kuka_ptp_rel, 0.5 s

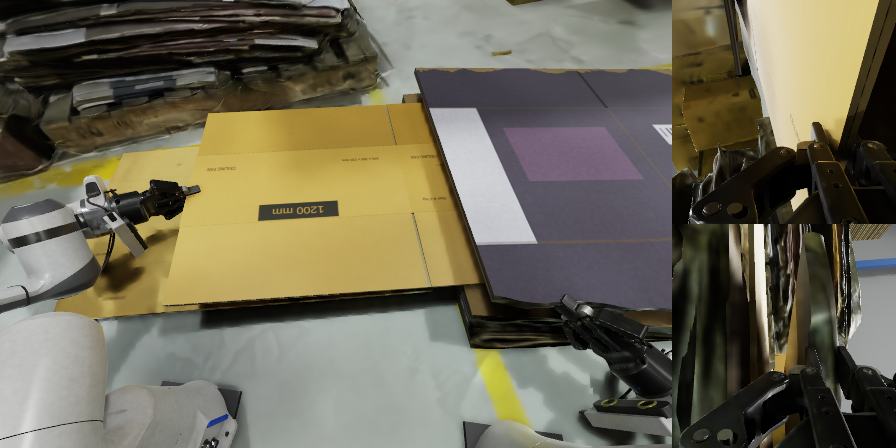R joints 23 -64 -127 -160 8 121 -45, 262 -374 139, 65 75 11, -1 -13 99, 18. L joints -66 -60 112 -141 -33 142 49, 470 422 119, 59 -77 -25, -6 27 -96, 17. Camera 72 -10 684, 51 10 -86, 11 -99 -5

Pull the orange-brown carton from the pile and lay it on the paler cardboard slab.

R: PTP_REL {A1 -0.02, A2 0.37, A3 0.25, A4 -0.23, A5 -0.30, A6 0.18, A7 0.07}
R: GRIP(0.2)
L: PTP_REL {A1 0.60, A2 -0.76, A3 3.71, A4 7.44, A5 4.99, A6 -7.80, A7 -2.23}
L: GRIP(0.0)
